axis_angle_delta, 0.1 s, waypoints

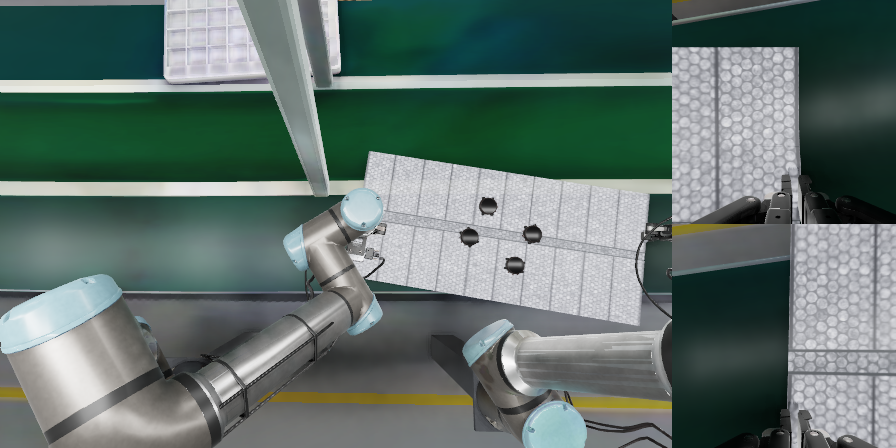R 388 -751 20, 0 0 -100, 17 99 0, 9. L 406 -27 19, 0 0 -100, 17 99 0, 9. Camera 294 2 993, 13 3 -99, 0 -100 -3

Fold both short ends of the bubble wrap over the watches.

right position: 0.0 0.0 0.1; rotation: -0.35 -0.65 0.68 0.9; gripper: 0.0
left position: 0.0 -0.1 0.0; rotation: 0.17 -0.37 -0.91 0.5; gripper: 0.0
